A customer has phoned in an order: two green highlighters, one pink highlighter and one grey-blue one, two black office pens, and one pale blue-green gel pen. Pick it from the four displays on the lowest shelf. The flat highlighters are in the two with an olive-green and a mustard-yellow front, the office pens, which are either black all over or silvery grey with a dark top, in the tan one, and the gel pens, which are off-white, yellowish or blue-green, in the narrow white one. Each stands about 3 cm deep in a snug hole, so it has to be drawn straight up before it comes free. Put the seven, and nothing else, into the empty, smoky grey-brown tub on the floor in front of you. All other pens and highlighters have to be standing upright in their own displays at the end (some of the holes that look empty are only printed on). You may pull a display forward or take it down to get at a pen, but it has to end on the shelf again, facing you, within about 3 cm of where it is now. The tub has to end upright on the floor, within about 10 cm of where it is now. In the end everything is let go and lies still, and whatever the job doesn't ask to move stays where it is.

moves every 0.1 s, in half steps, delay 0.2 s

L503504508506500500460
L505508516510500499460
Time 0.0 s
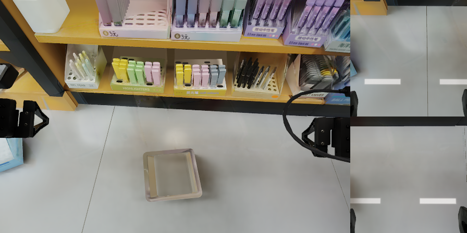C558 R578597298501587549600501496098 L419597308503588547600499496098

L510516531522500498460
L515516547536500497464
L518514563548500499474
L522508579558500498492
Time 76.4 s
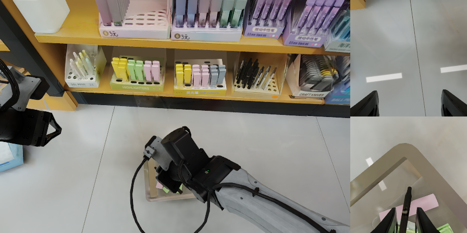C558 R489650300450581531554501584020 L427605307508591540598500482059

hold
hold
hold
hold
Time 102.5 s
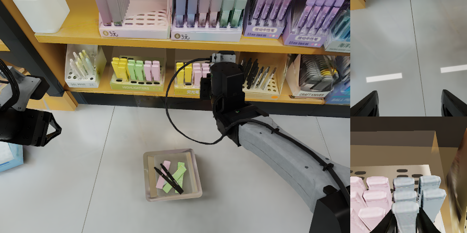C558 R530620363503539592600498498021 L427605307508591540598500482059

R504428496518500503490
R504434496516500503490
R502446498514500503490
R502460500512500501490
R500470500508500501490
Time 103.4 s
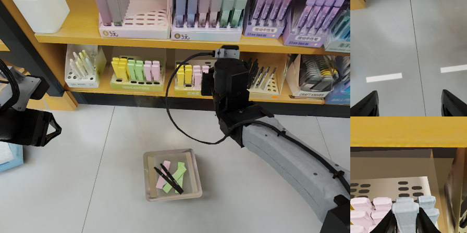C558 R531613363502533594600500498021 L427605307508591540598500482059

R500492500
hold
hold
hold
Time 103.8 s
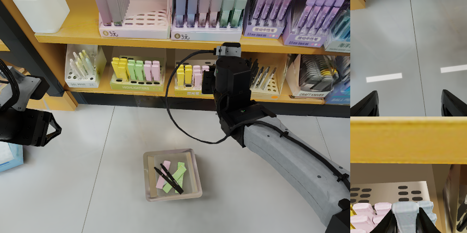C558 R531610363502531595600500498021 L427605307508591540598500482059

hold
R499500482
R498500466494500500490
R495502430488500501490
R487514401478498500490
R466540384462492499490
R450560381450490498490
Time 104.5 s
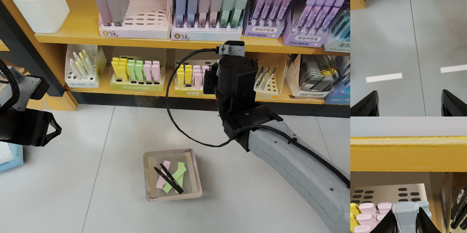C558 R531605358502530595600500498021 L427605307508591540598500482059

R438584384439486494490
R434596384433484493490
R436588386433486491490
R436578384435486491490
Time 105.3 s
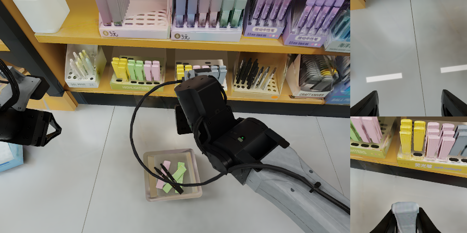C558 R508610326486564576599502517021 L427605307508591540598500482059

R450598389434486479490
R459588397440488478490
R472574414451494481490
R485566427459496483490
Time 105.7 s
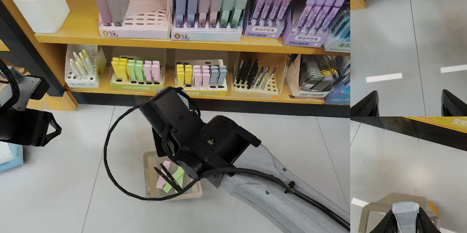C558 R496617311483581556596502527021 L427605307508591540598500482059

R498554448469500484490
R505546464475500486490
R508540475481502487490
R509538479483502489490
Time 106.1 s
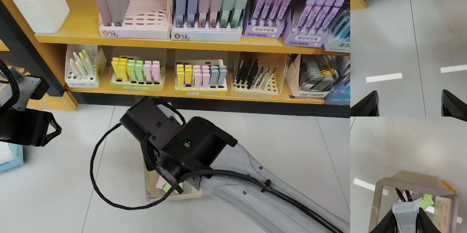C558 R492621304484588545595502530021 L427605307508591540598500482059

R507538481483502489490
R507538481485502491490
R505532484487500491490
R505522488492500495490
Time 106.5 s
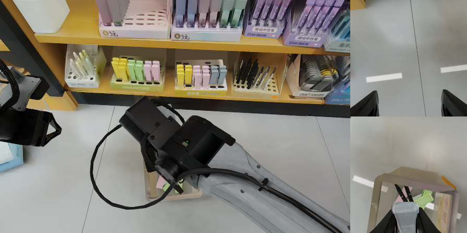C558 R493622303486590542596502529021 L427605307508591540598500482059

R505514490494500496490
R504508496
R504506498
R502506500
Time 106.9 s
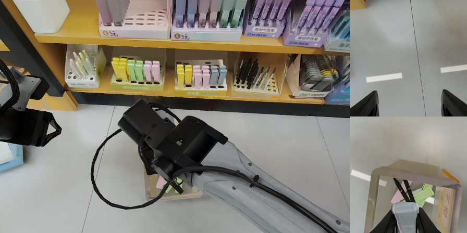C558 R493625301488592538596501529021 L427605307508591540598500482059

R502504500
R502504500
hold
hold
hold
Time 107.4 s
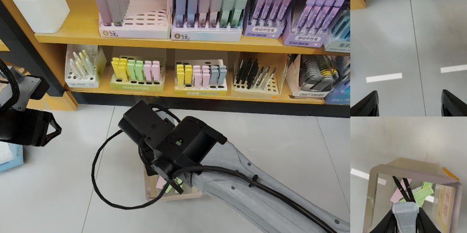C558 R493626300488592537596500529021 L427605307508591540598500482059

hold
R510506505
R523512508
R525534508
R519544511504498504490
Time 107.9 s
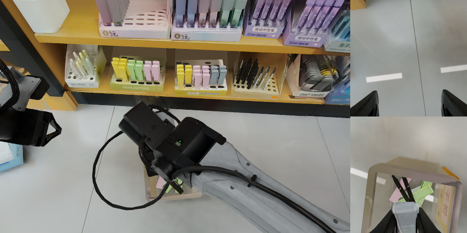C558 R494627300489593536596500529021 L427605307508591540598500482059

R507554512509498507490
R493560513511496509490
R487556517513496511490
R483548519513498513490
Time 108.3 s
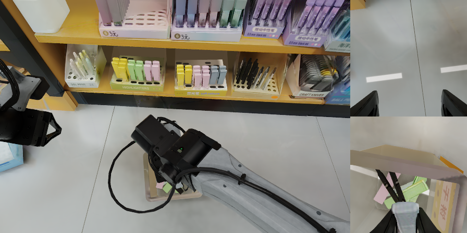C558 R499641299494594532596497528021 L427605307508591540598500482059

R481534521513498513490
R481526521511498511490
R483518519509498509490
R485518517507498508490
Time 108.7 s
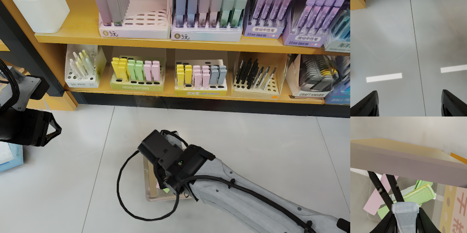C558 R499651299492594534596498529021 L427605307508591540598500482059

R491512513506498506514
R493504513504498504510
R495502510504498502506
R495496510
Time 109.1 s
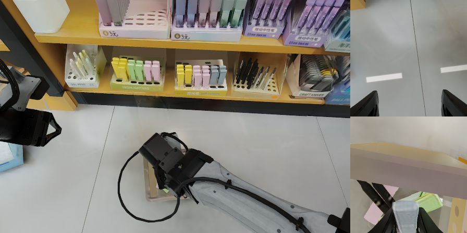C558 R497654300489593536596500529027 L427605307508591540598500482059

R497496508
R497496508
R497496508
R498496506
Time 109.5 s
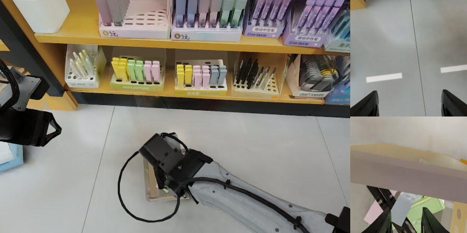C558 R497655300489592536596500529030 L427605307508591540598500482059

R498496506
R498496504
R498496504
R498496504
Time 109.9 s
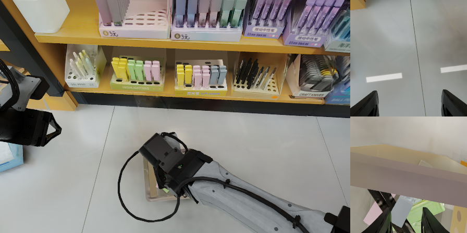C558 R497655301489592537595500530030 L427605307508591540598500482059

R498496504
R498496502
R498496502
R500496502
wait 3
R500484500502500502500
R500468500
R504434500506500502500
R510404499510502503500
R540386493510504503500
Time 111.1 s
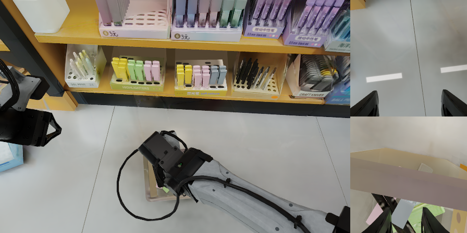C558 R496653302488592538595500530030 L427605307508591540598500482059

R565380489508506501500
R601400485504510498530
R623424483500510496530
R635448476494510494516
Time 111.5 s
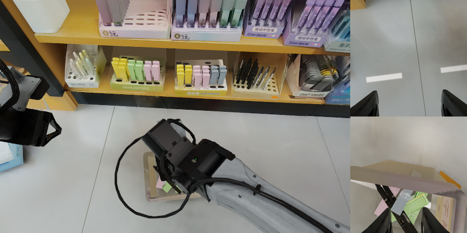C558 R500636303486589544596502527037 L427605307508591540598500482059

R636460472492508495500
R632470465488506495500
R626474461486504495500
R622474461486504497500
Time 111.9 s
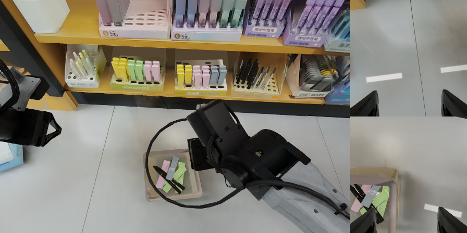C558 R519625305490587548598501518059 L427605307508591540598500482059

R618472464486502499500
R612464466488500501500
R604456471492498503500
R588460470494496502500
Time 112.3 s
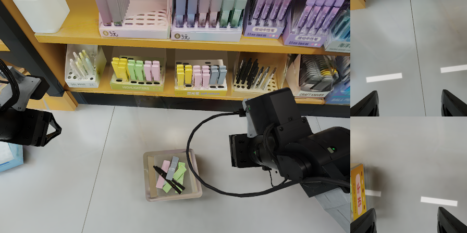C558 R545619303498590544600499507059 L427605307508591540598500482059

R572466471494494504500
R550474472492492505500
R535478478494490504500
R509490483494488506500
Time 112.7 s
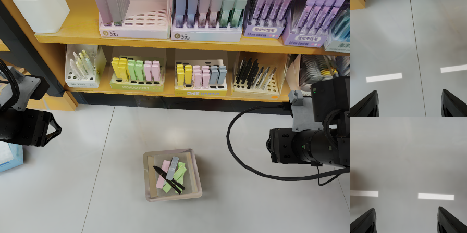C558 R563612301502590543600498500059 L427605307508591540598500482059

R493502486494488506500
R485506489494490506500
R485504491496494506500
R485502491498494506500
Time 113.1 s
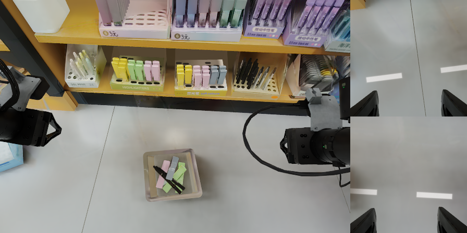C558 R568610300501591542600498502059 L427605307508591540598500482059

R485502493498496506500
R487502493498496506500
R492502495
R496500496
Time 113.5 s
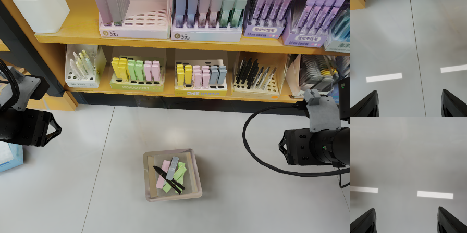C558 R567610299500591541600499503059 L427605307508591540598500482059

hold
hold
hold
hold
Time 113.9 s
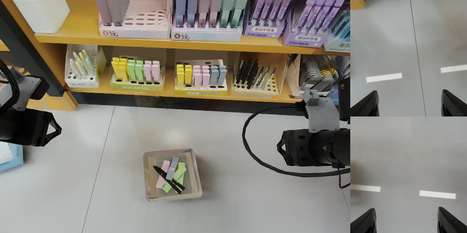C558 R566610299497591541600501505059 L427605307508591540598500482059

hold
hold
hold
hold
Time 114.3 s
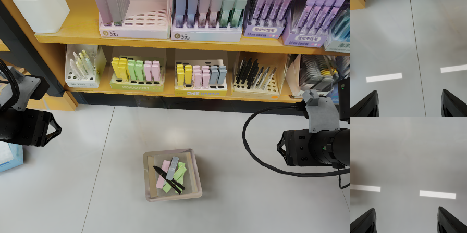C558 R566610299497591541600501505059 L427605307508591540598500482059

hold
hold
hold
hold
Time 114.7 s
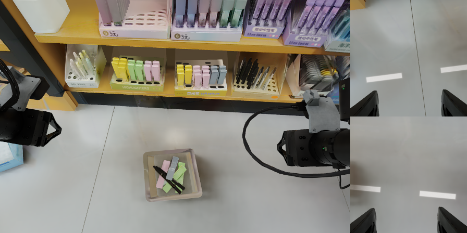C558 R566610299497591541600501505059 L427605307508591540598500482059

hold
hold
hold
hold
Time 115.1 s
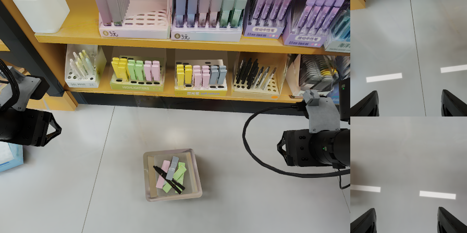C558 R566610299497591541600501505059 L427605307508591540598500482059

done
